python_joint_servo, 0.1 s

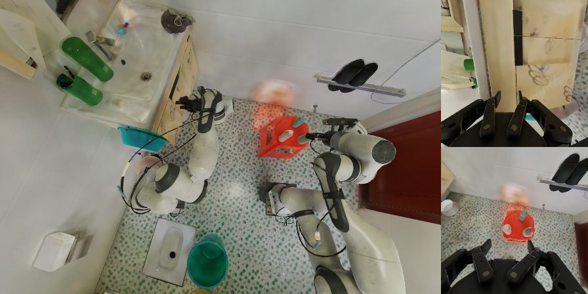R joints -1 -64 -9 -163 -7 126 -7, 344 -476 810, 46 -1 -89, 2 -100 3, 89. L joints 82 -47 -108 -109 26 96 -22, 510 315 761, 10 96 -26, -9 -25 -96, 48. Camera 72 -1 1550, 23 5 -97, 7 -100 -3
right.servo_j([-0.023, -1.125, -0.155, -2.851, -0.119, 2.203, -0.118])
right.gripper.move(0.089)
left.servo_j([1.437, -0.815, -1.881, -1.901, 0.460, 1.683, -0.376])
left.gripper.move(0.048)

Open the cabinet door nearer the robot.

left.servo_j([1.535, -0.930, -1.936, -1.826, 0.473, 1.713, -0.363])
